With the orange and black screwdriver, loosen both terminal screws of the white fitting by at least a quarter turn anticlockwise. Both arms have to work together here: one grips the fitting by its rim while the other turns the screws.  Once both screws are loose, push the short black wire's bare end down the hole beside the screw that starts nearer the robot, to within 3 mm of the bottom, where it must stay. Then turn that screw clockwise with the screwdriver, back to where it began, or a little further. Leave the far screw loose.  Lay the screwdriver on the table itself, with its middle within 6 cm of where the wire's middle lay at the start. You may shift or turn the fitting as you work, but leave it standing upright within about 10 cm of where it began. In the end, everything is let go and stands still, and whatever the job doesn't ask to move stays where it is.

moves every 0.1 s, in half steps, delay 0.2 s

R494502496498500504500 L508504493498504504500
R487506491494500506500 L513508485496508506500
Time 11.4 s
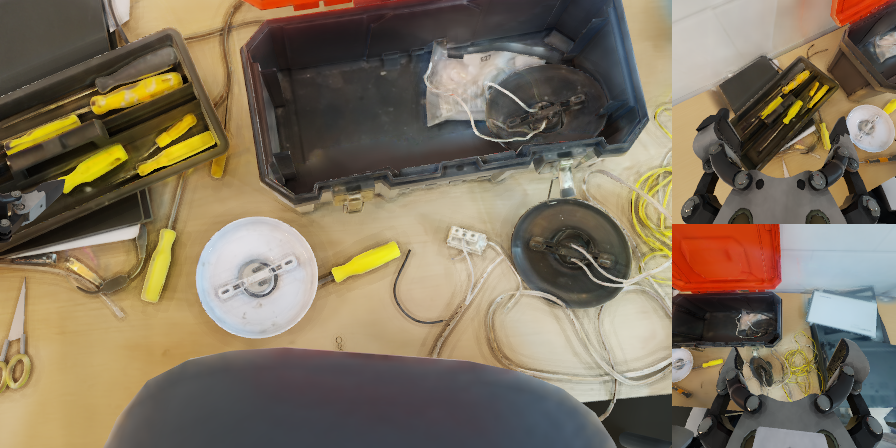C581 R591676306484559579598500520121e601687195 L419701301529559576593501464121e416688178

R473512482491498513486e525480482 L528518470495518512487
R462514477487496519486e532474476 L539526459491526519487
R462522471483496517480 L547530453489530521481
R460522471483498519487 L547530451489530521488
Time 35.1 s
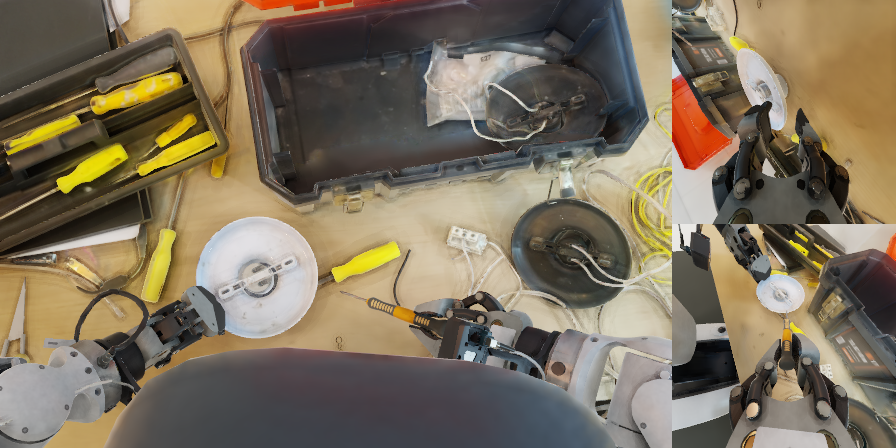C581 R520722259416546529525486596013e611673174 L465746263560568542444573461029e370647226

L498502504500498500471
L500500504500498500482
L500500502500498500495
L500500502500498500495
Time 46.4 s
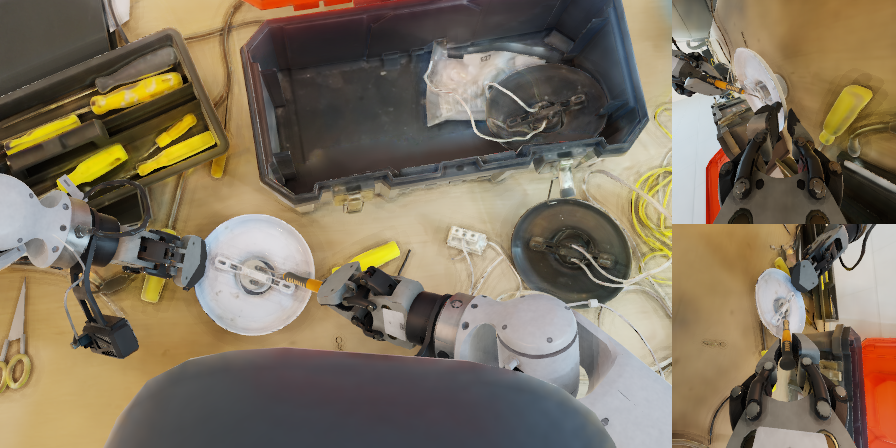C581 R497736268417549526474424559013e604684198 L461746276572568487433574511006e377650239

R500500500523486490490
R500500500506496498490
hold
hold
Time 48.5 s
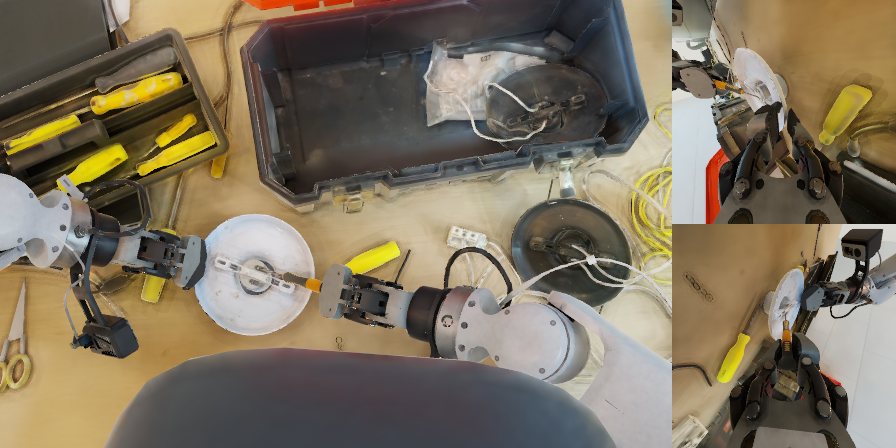C581 R497736269417551524446416493013e608679207 L461746276572568487433574511006e377650239

R502500500529482490490
R502500502524488492490
R500500502518490493490
R500500502510494495490e508478529
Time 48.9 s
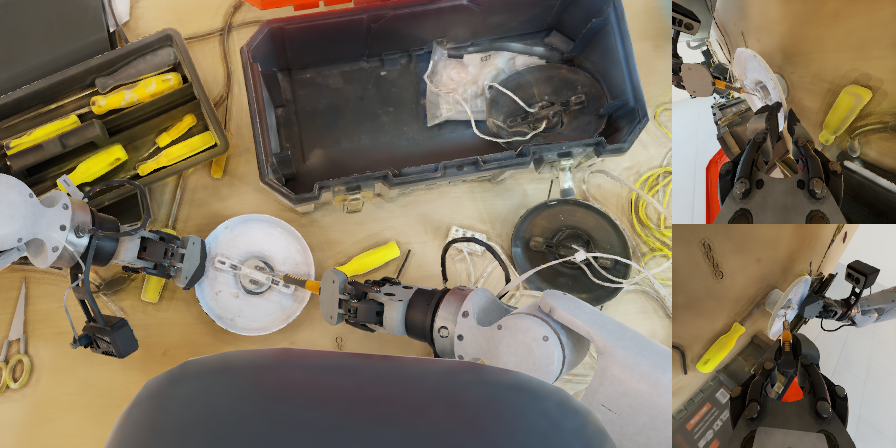C581 R497736269418552524443424469013e610675212 L461746276572568487433574511006e377650239

hold
hold
hold
hold
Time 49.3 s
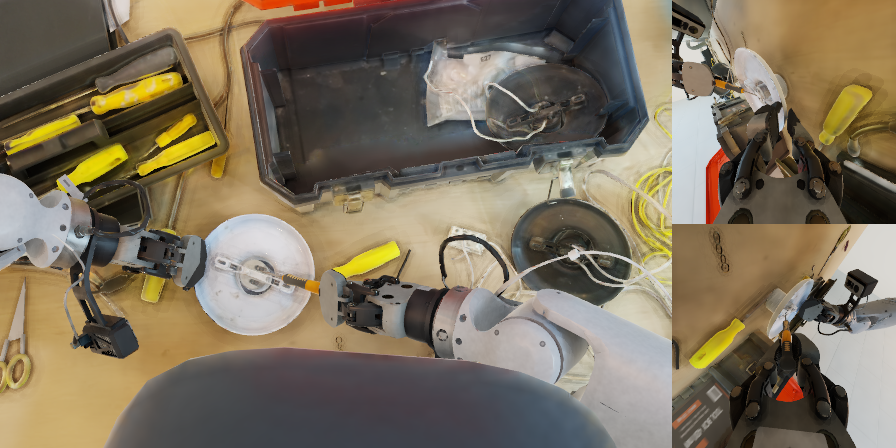C581 R497736269419553524442427464013e611673215 L461746276572568487433574511006e377650239

R506496500
R512494499
R516488495486510505490
R518486495475516510490e518474503
R518486493469518512490e518474503
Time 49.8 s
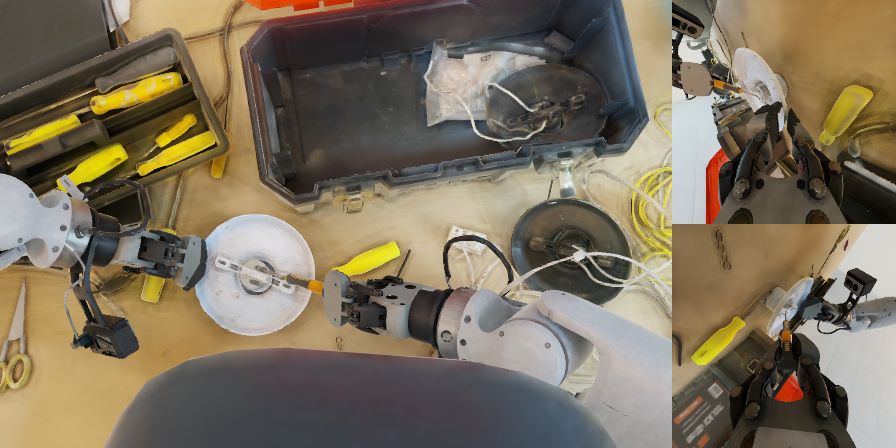C581 R499734268418553524442425469013e613671214 L461746276572568487433574511006e377650239

R518486497471518510490
R510490499449532518490
R504498500428544527490
R500502498420546530490
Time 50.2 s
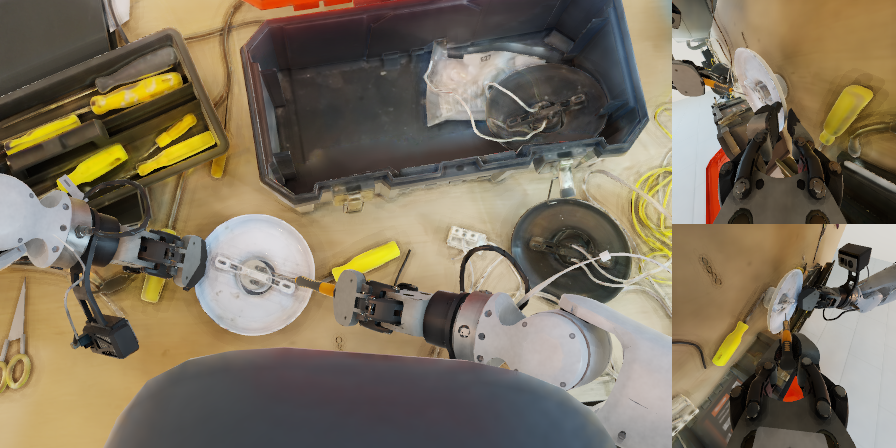C581 R501731267417550524449414502013e615669213 L461746276572568487433574511006e377650239

R502506498418548528490
R500502498418548530490
R498502496420548530490
R495502490441534522490
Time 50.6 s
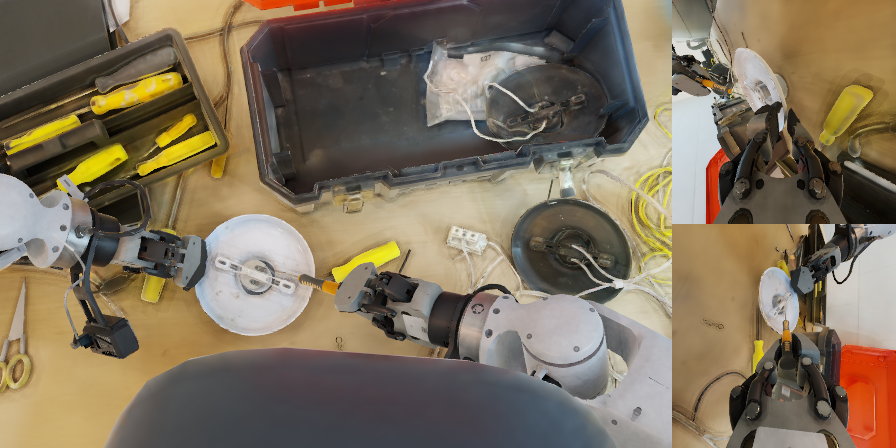C581 R501731267415546525480427565013e615671209 L461746276572568487433574511006e377650239

R493498482461522515490
R492500478469518512490
R492502476469516510490
R497504484480510505490
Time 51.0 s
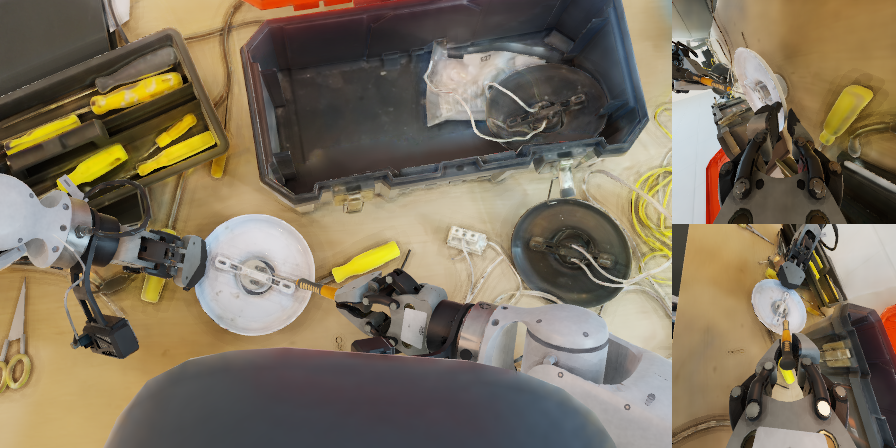C581 R500731265414544527504453588013e614673205 L461746276572568487433574511006e377650239

R493506492482510507490
R494510496477514510490
R494510494480510507490
R492508499482510505490
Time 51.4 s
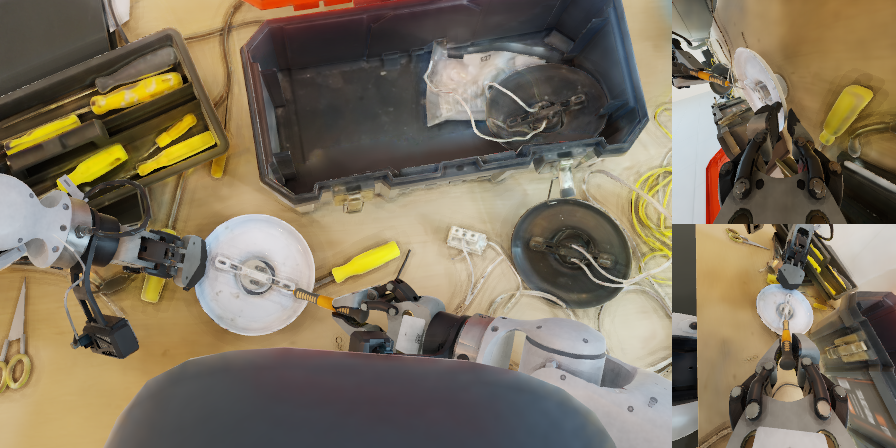C581 R500732263414543528514469594013e614674203 L461746276572568487433574511006e377650239

R492508501478512508490
R490506501480512507490
R492508501477514510490e487516487
R490506501471516512490e487518485
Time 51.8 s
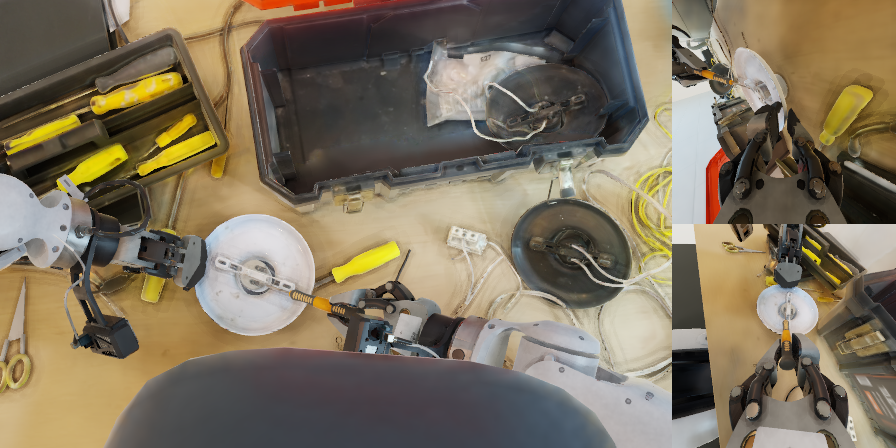C581 R498733263415543529523482596013e612676202 L461746276572568487433574511006e377650239

R494504498480510507490
R496500498494504502490
hold
hold
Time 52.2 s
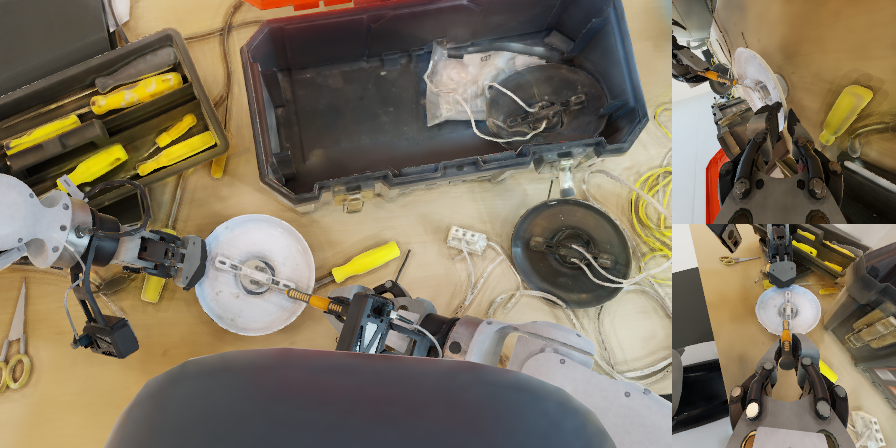C581 R498734263415543530531496595013e611678201 L461746276572568487433574511006e377650239

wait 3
R494502498
R492504501
R492506501
R494506500
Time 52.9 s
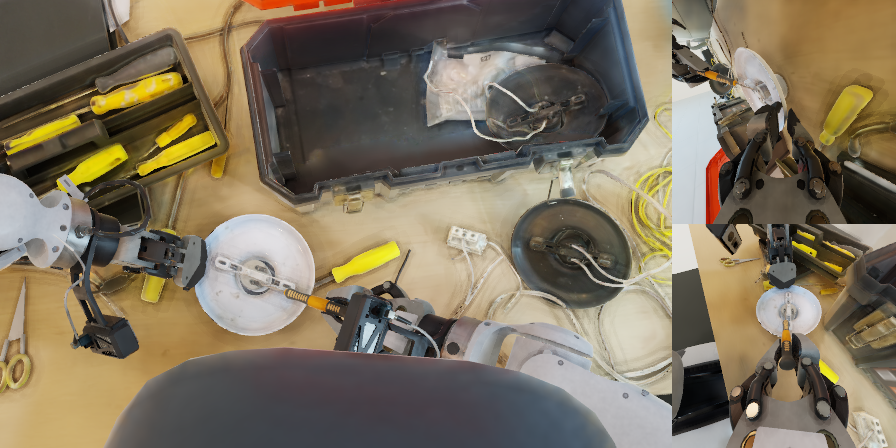C581 R497734263415543530531496595013e610678201 L461746276572568487433574511006e377650239

R496506502
R496504502
R498504502
hold
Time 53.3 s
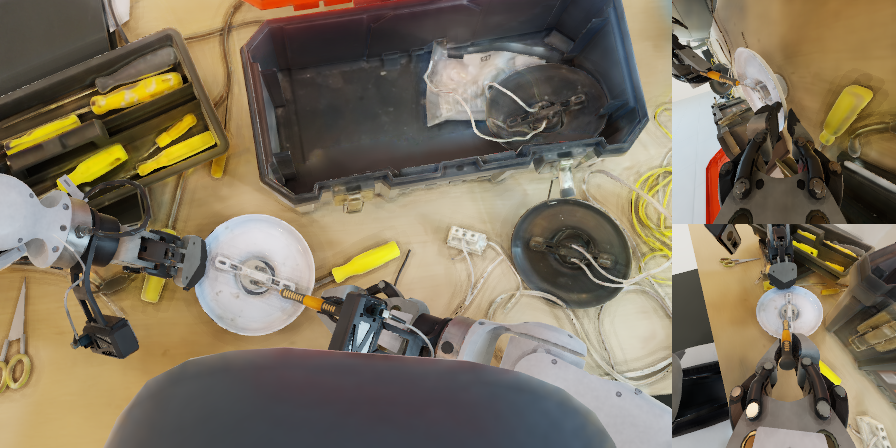C581 R496735263415543530531496595013e609679201 L461746276572568487433574511006e377650239

hold
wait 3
R498500500498500502490
R498500502494502502490
R498500502498500500490
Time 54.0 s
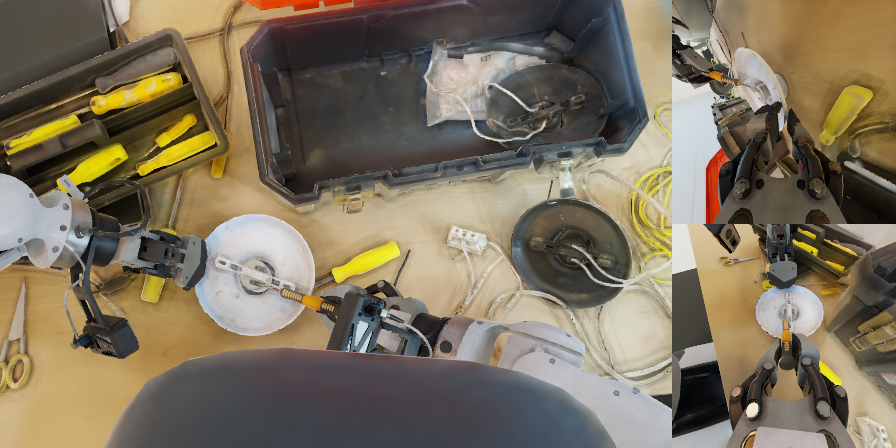C581 R495735263415543530531496595013e609679201 L461746276572568487433574511006e377650239

R498500502506498498490
R498500500518490495490
R500500500527484490490
R500498500543474485490
